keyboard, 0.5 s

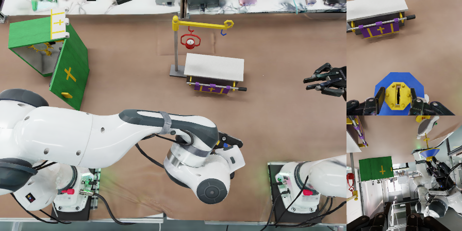R 471 679 345, -97 21 -10, 7 -14 -99, 24. L 148 811 152, 21 85 49, 92 1 -40, 42. Camera 1051, -2 95 32, 100 2 0

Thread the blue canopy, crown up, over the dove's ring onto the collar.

R> x1 L> f4 x40
